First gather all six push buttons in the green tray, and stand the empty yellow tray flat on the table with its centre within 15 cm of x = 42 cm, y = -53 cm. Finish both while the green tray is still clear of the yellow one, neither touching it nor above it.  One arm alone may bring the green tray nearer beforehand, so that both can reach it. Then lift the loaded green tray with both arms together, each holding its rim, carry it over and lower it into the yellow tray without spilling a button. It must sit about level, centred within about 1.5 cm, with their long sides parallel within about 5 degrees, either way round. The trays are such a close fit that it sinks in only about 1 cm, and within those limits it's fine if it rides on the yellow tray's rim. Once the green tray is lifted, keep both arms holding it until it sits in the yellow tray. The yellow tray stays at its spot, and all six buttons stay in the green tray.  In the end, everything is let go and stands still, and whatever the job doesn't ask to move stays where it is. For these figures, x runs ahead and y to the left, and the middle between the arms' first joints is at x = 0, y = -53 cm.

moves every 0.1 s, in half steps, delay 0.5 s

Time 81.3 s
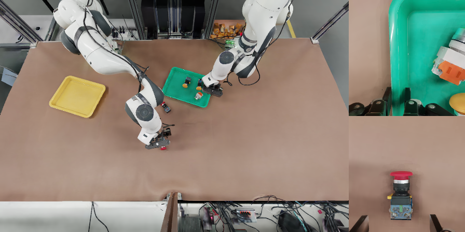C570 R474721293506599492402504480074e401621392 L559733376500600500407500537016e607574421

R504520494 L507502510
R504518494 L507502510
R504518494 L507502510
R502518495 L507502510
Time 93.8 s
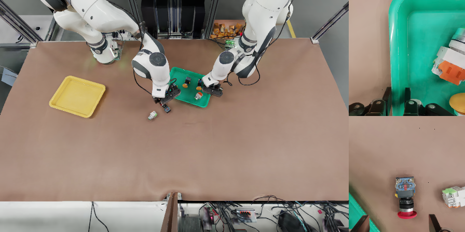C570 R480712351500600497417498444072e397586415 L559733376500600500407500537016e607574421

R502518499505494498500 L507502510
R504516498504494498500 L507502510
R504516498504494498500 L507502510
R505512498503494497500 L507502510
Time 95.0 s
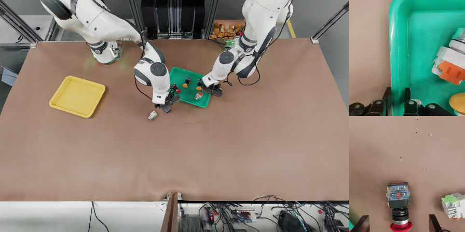C570 R480719348499600499417499444072e399591410 L559733376500600500407500537016e607574421

R503500503 L507502510
R503500503 L507502510
L507502510
R502500504 L507502510
L507502510
L507502510
L507502510
L507502510
L507502510
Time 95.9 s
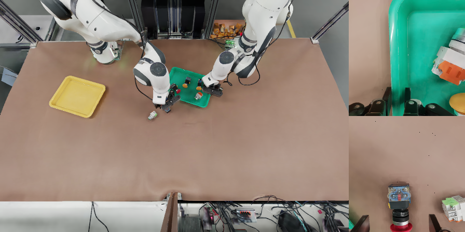C570 R480719348500600499418499442072e399591410 L559733376500600500407500537016e607574421

L507502510
L507502510
L507502510
L507502510
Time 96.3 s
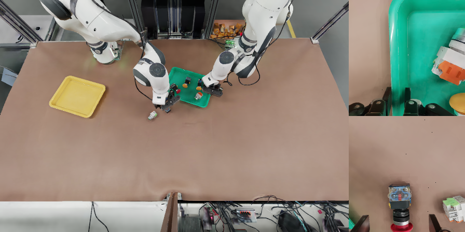C570 R480719348500600500419500442072e399591410 L559733376500600500407500537016e607574421

L507502510
R506512493 L507502510
R512522484 L507502510
R517540479500498500500 L507502510
R519552474 L507502510
R515544476 L507502510
R512544477 L507502510
R506538480 L507502510
R503534481495498504500 L507502510
R501528482493498505500 L507502510
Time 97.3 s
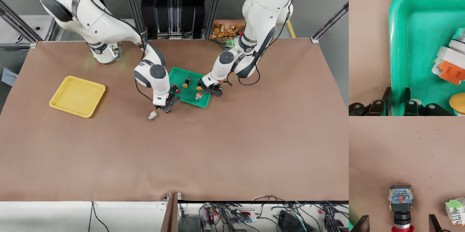C570 R481722348501600501418501442072e399593409 L559733376500600500407500537016e607574421

R501524482493496505500 L507502510
R503522481493496505500 L507502510
R503522481492496506500 L507502510
R503522481492496506500 L507502510
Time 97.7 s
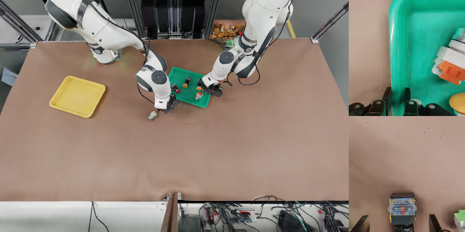C570 R482729347502600503418503442072e401597405 L559733376500600500407500537016e607574421

R501524482492496506500 L507502510
R501520482492496506500 L507502510
R500514480492496506500 L507502510
R500508480492496506500 L507502510
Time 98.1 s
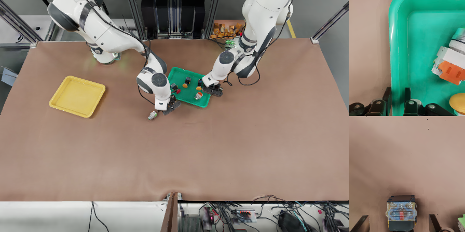C570 R482732347502600504418504443072e402599404 L559733376500600500407500537016e607574421

R499504478492496506460 L507502510
R498502481492496506460 L507502510
R498504481492496506460 L507502510
R496504482492496506460 L507502510
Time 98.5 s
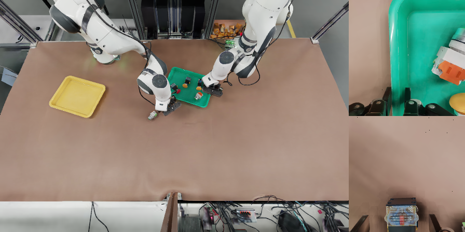C570 R483735348503600504418504443072e403601404 L559733376500600500407500537016e607574421

R498504481492496506461 L507502510
R498504481492496506463 L507502510
R498504481492496506463 L507502510
R498504481492496506463 L507502510
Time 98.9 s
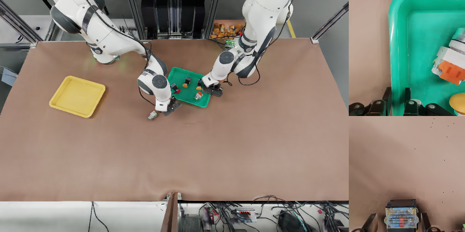C570 R483735347503600504418505443047e403601403 L559733376500600500407500537016e607574421

R496504482492496506490 L507502510
R498504486493498505490 L507502510
R500504489495500504490 L507502510
R499504492 L507502510
